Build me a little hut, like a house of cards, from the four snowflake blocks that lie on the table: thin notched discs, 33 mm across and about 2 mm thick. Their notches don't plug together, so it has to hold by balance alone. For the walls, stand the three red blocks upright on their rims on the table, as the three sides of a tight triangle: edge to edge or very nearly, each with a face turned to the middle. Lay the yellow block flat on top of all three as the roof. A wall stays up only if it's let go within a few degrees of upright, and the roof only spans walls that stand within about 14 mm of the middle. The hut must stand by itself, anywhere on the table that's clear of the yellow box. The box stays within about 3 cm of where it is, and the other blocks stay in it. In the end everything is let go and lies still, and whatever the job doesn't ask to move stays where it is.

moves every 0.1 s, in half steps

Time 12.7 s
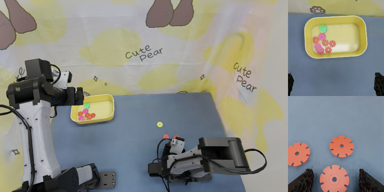C557 R542709310523558578596501471053 L426636335497588548600500507094

R496508498
R498506498
R498506498
R498506498
R498506498
R498506498
R498506496
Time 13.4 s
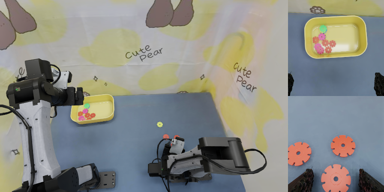C557 R542710310523558578596501471053 L426636335497588548600500507094

R498506496
R498504498
R498504498
R498504498
R498504498
R498504498
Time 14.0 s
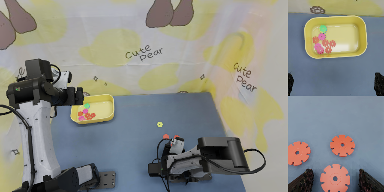C557 R542710310523559578596501471053 L426636335497588548600500507094

R498504498498502502489
R498506498498502502489
R498506498498502502480
R498506498500502502485
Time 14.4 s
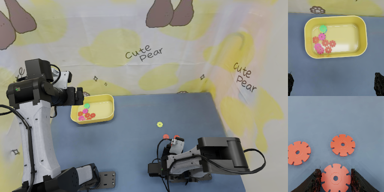C557 R542710310523559578596501471033 L426636335497588548600500507094

R498506498498502502492
R498506498
R498506498
R498506498
R498506498498502502506
R498506496
R498506496
R498506496
R498506496
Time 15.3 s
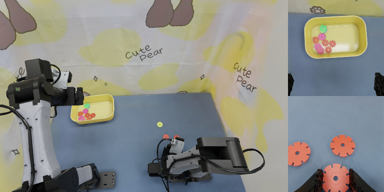C557 R542710310523558578596501470031 L426636335497588548600500507094

R498506496
R498506496
R498506496
R498506496
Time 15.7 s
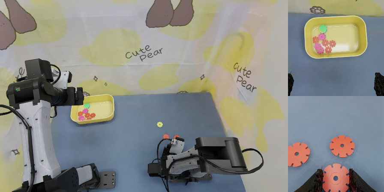C557 R542710310524558578595501470031 L426636335497588548600500507094

R498506496
R498506496
R498506496
R498506496
R486486495493506515500
R476466494490512529500
R470460496483520539500
R476454498481524535500
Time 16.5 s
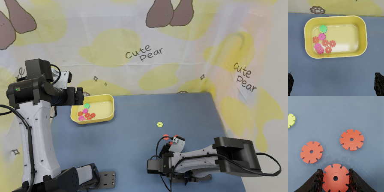C557 R537707309517567573591518462031 L426636335497588548600500507094

R492464501480526524500
R496470500478524522500
R492474503478524524500
R486474505478524528500
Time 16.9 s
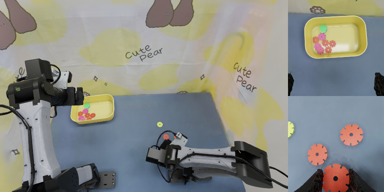C557 R536704310517577561579527445031 L426636335497588548600500507094

R483476509479522530500
R481476512481522533500
R479476516483520537500
R472474522487520541500
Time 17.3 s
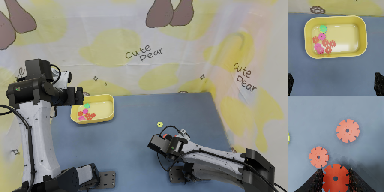C557 R536704311514586549563530429031 L426636335497588548600500507094

R467472529490518545500
R461470539496518550500
R464466545494518548500
R470464548490520545500
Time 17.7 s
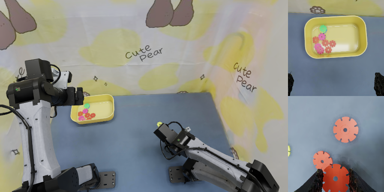C557 R536703314505592539544533416031 L426636335497588548600500507094

R473460554488520543500
R479464554485518541500
R485470555485518541500
R491470557485518541500
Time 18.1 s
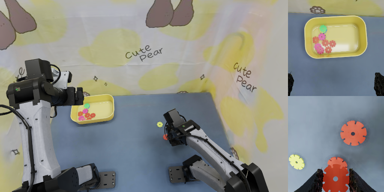C557 R537702319495596526521527406031 L426636335497588548600500507094

R495470560488516543500
R499468564492516544500
R507470565496518544500
R511472565498518544500
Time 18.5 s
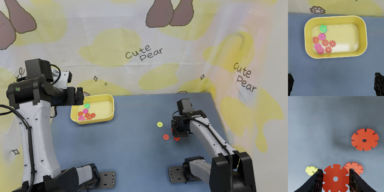C557 R541701326480596517499517402031 L426636335497588548600500507094

R518472568500518544500
R524472570504520545500
R534472571508520545500
R538472569512522545500
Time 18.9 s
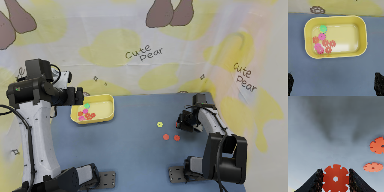C557 R548701334463591517478509403031 L426636335497588548600500507094

R541474564515520541500
R537476557515516535500
R532478551516512529500
R519476542516504519500
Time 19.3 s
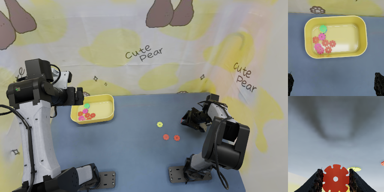C557 R555701339451584523464504407031 L426636335497588548600500507094

R508486531511500513500
R498492522507496509500
R500494520505496506500
R503494518506498504500
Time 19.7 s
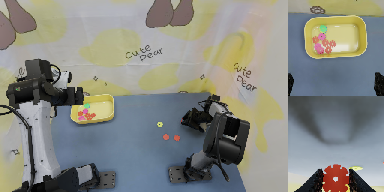C557 R555703339447582521463500407031 L426636335497588548600500507094

R503494518506498504500
R505496514506498502500
R507498513506498498500
R507498509506498497500
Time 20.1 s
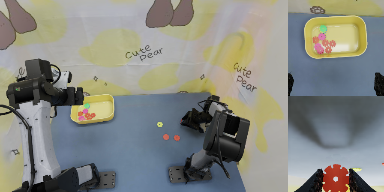C557 R554704339446582520464499407031 L426636335497588548600500507094

R509500509506498497500
R509500509506498497500
R507500507506498497500
R507500507506498497500
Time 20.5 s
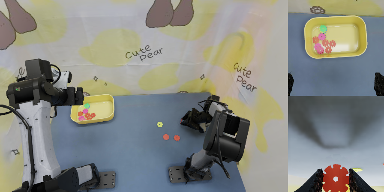C557 R555704339447582520464499407031 L426636335497588548600500507094

R508500505504498496500
R508500505
R508500505
R506500504
R508500505
R508500505
R506500504
R506500504
R508500505
R506500504
R506506500500498498500
R504514498498498500500
R504518496
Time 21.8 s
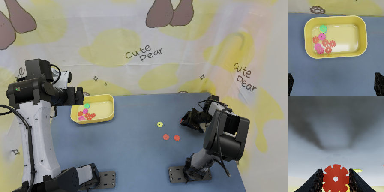C557 R554705339446582519464498407031 L426636335497588548600500507094

R504514496498498500500
R504514496498498500500
R504516496496498500500
R502518496496498502500
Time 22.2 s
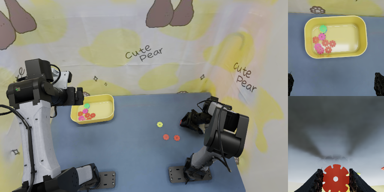C557 R554707338445582516464494407031 L426636335497588548600500507094

R504512498
R506508500
R506502502
R506502500
R506502500
R506502500
R506502500
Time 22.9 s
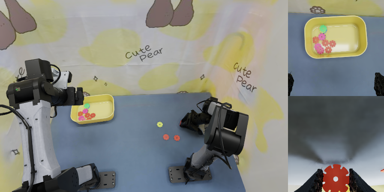C557 R554708338445582515464493407031 L426636335497588548600500507094

R506502500
R504502500
hold
hold
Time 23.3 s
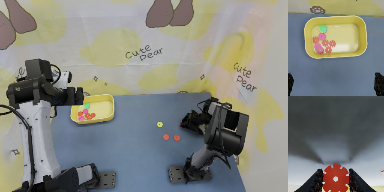C557 R555708338445582516464494407031 L426636335497588548600500507094

hold
R500500500500500500535
R500500500498500500535
R500500500498500500520
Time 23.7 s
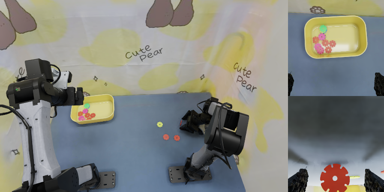C557 R555708338445582516464494407065 L426636335497588548600500507094

hold
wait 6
R505478508510500495500
R511458515519500490500
R516438521529500486500
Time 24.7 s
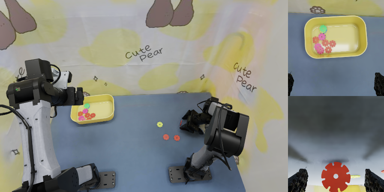C557 R555707339446582518464497407066 L426636335497588548600500507094

R520424526536500483500
R517436515537490485500
R512454505537478485500
R506472497535468485500
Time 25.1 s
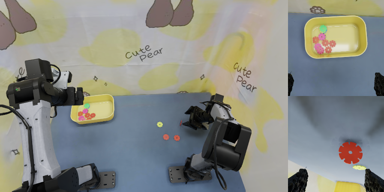C557 R558699341451582530470516406066 L426636335497588548600500507094

R499480490535460485500
R495486486537456485500
R493488485539454487500
R491486487541454487500
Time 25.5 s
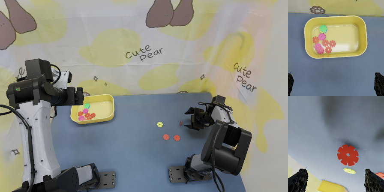C557 R558699340452582532490531405066 L426636335497588548600500507094

R491484489541452487500
R489482491543452488500
R491484493545452486500
R489484491545454488500
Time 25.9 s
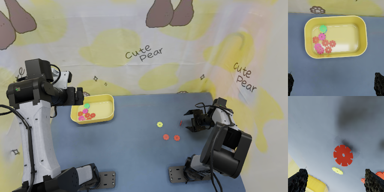C557 R558699338450580533513545412066 L426636335497588548600500507094

R489484493545454486500
R490484495547454486500
R490484497549454484500
R492484497549454484495
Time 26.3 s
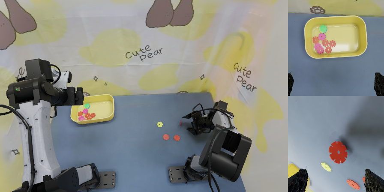C557 R557699335449578535534556424065 L426636335497588548600500507094

R492484501551454484495
R494482503552454482500
R492484503552454482500
R494484503554454480500
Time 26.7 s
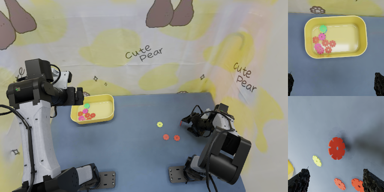C557 R557699333447577536553563444062 L426636335497588548600500507094

R494484503554454480500
R494484505554454480500
R493484507556454481500
R494484505556456481495
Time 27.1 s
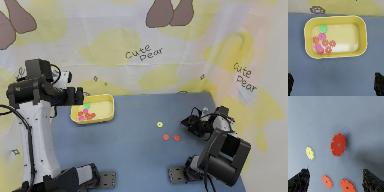C557 R556700331445575538568566468060 L426636335497588548600500507094

R494484505556456481495
R494484505556456479500
R493484507558456479500
R493484507558458479500
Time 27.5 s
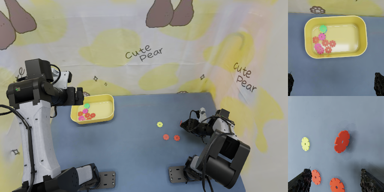C557 R556700330444573540578563494057 L426636335497588548600500507094

R493484507558458479500
R493484507558458479500
R493484507558458479500
R492484505558458479495
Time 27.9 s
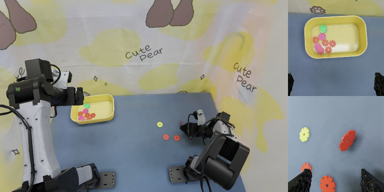C557 R555701329443571542582554521056 L426636335497588548600500507094

R492484505558458477495
R492484505558460477500
R491486507558460477500
R492486505558460477500
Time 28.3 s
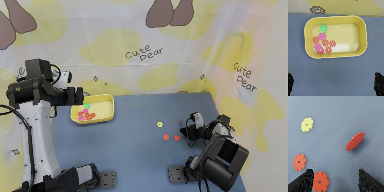C557 R554702327442568544580539545052 L426636335497588548600500507094

R492486505558460477500
R492486505558462477500
R490486505558462477500
R490486505560462477500
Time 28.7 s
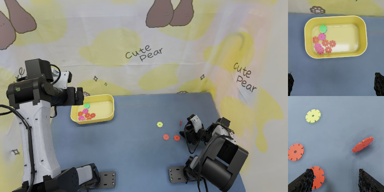C557 R553703326441566546573520565052 L426636335497588548600500507094

R490486505560462477500
R490488503560462477500
R488490503558462477500
R484494499556462479500
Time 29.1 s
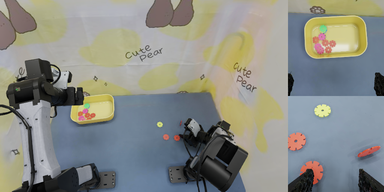C557 R552703324439563548561497580052 L426636335497588548600500507094

R482498497554462482500
R484496499543472489500
R484500501528484500500
R486498501518492505500
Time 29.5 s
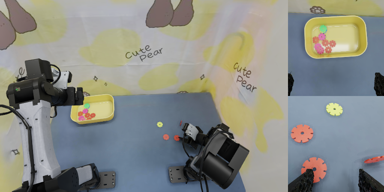C557 R551705323437561548549483586052 L426636335497588548600500507094

R486502501509496513500
R486500501505500512500
R486500501503500514500
R486498501503502514500
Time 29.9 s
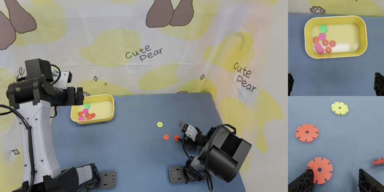C557 R550707321434560545548488587052 L426636335497588548600500507094

R486498501503502514500
R490492505507502511500
R491488507509502507500
R491488507511502507500
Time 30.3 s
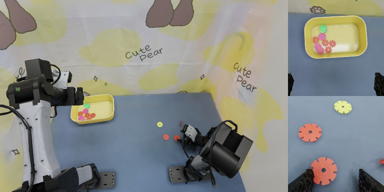C557 R549708321432560543548491587052 L426636335497588548600500507094

R493488507511502507500
R493486507511502507500
R491488507509502507500
R491486507509504507500
R491488507509504509500
R491488507509502507500
R491486507509502507500
R492486505509502509500
R492486505509502509500
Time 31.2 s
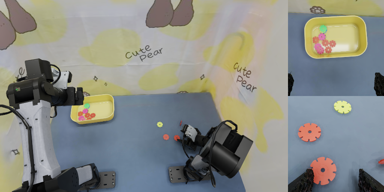C557 R549708321432560543548490587052 L426636335497588548600500507094

R492488505509504509500
R491486507509504509500
R491486507509504509500
R492488505509504507500
R492490505509504507500
R492490505509504507500
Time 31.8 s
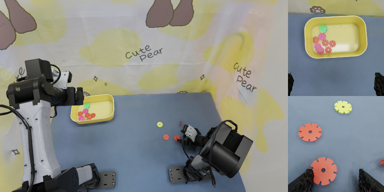C557 R549708321432559543548490587052 L426636335497588548600500507094

R493488507509504507500
R493488507509504507500
R493488507509504507500
R493488507509504507500
R494486505509504507500
R494486505509504507500
R492486505509504507500
R492486505509502507500
R492486505509502507500
R492486505509502507500
R492486505509504507500
R492486505509504507500
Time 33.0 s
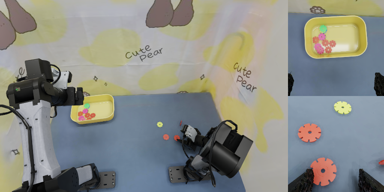C557 R549708321432559544548490587052 L426636335497588548600500507094

R494488505507502507500
R497488508508502505500
R497488508508502505500
R497488508508502505500
R497490508508502505500
R497490508508502505500
R497490508508502503500
R498490506508502503500
R498490506508502503500
R498490506508502503500
R496492506506502504500
R496494504503502506500
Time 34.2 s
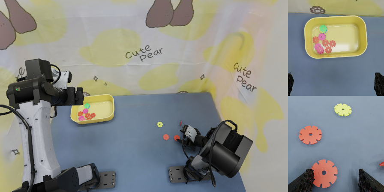C557 R548708321432558545548490587052 L426636335497588548600500507094

R496494504503502506500
R496496502504502504500
R496496502504502504500
R496496502
R496496502
R496496502
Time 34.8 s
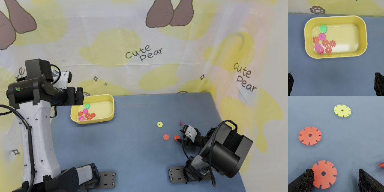C557 R548708321431557545548490587052 L426636335497588548600500507094

R496496502
hold
hold
hold
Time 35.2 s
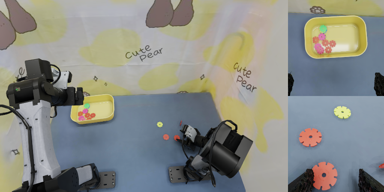C557 R548707321431556546549490587052 L426636335497588548600500507094

R496504498498502506500
R495508494493502509500
R491514491489500511500
R489514489489500511500
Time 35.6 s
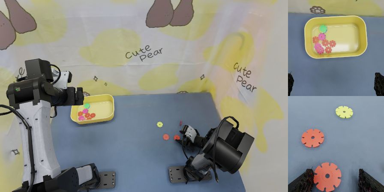C557 R547709320429555544550495586052 L426636335497588548600500507094

R491512489489500509500
R489512489489498509500
R493508491491498507500
R494504496496498504500
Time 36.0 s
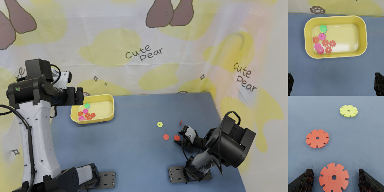C557 R546710319426553542550501586052 L426636335497588548600500507094

R498504498
R498504498
R498504498
R498504496
R498504496
R498504496
R498504498
R498504498
R498504498
R498504496
R500504498
R500504498
R498504498
R500504496498498498490
R500504496498498500490
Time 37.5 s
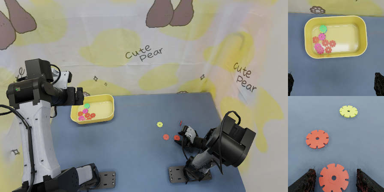C557 R546710319426552542550501586045 L426636335497588548600500507094

R500504496498498500480
R498504496498498498484
R500504496496498498492
R500504498
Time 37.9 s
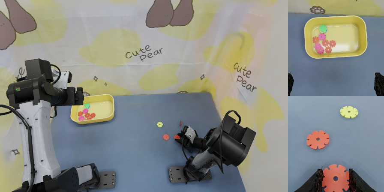C557 R545710319426552543550501586031 L426636335497588548600500507094

R500504496
R502504498
R502504498498500496506
R502504498
R502504496
R500504496
R500504496
R500504496
R502504498
R502504498
R502504498
R502504498
R502504498
R502504498
R502504498
R502504498
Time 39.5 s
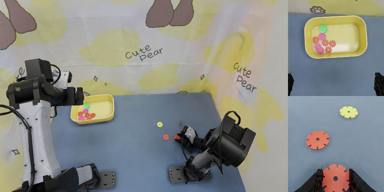C557 R545710319426552543551501586031 L426636335497588548600500507094

R504504498
R513492509509496485500
R523480518520496474500
R528472526527492462500
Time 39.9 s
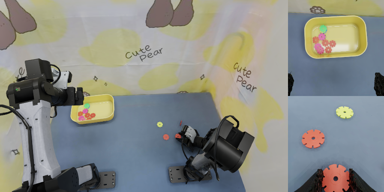C557 R548708321430555546550491586031 L426636335497588548600500507094

R526470526527490460500
R520474522521486460500
R520476520520486457500
R520478522518484453500
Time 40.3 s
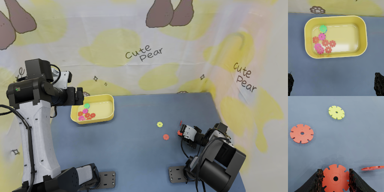C557 R550704324439562550540469586031 L426636335497588548600500507094

R522478524518484451500
R522478526514484451500
R526478528514486449500
R527476532512486447500
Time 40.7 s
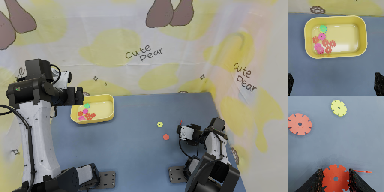C557 R550702325449571549521455587031 L426636335497588548600500507094

R527474532513488445500
R529472537513488443500
R529470539513490443500
R531468541513492443500
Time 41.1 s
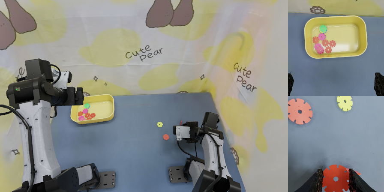C557 R550700327462580547499449586031 L426636335497588548600500507094

R530464545515494441500
R530462549517496439500
R528458554519496439500
R527456558519498439500
